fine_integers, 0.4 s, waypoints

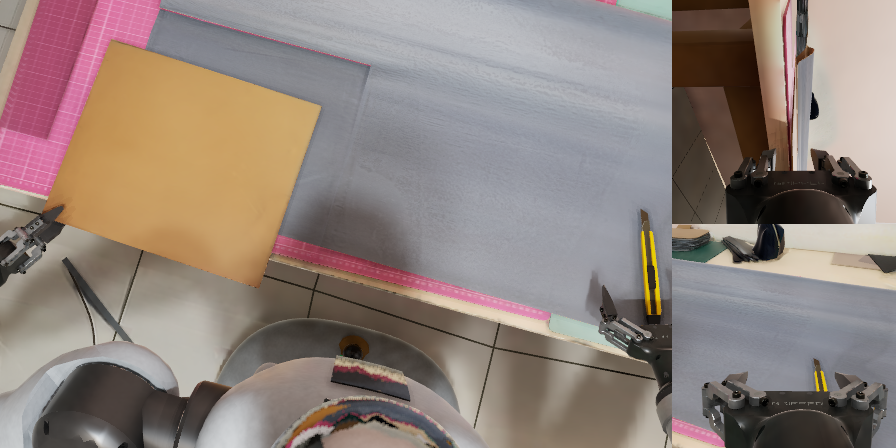R 297 -344 134, 78 21 -59, 26 -96 0, 102. L 210 502 8, 84 -53 -7, 6 -3 100, 42. Camera 99 36 1211, 16 4 -99, 24 -97 0
29696,-34365,13380,-26740,-3569,-13570,10180,20951,50243,835,14847,8194,7602,4243

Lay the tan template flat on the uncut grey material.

29696,-34365,13380,-26740,-3569,-13570,10180,20995,50284,787,14904,8168,7648,0
